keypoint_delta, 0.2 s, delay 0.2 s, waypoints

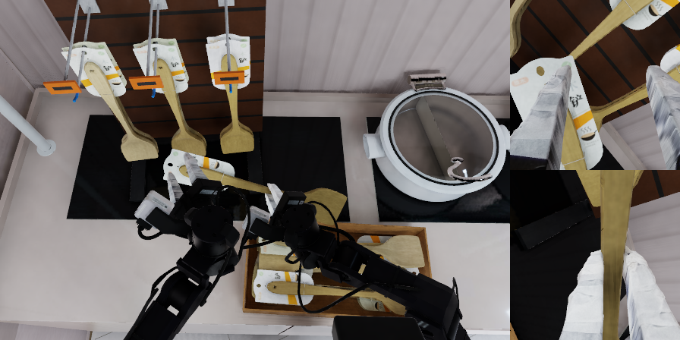R 29 783 306, -42 40 82, 36 -75 55, 16. L -134 618 286, -42 13 90, 62 -68 39, 49. Camera 1042, 0 91 42, 100 0 0

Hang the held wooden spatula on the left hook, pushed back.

R469496503496452521490477500 L492505505484508498491520485
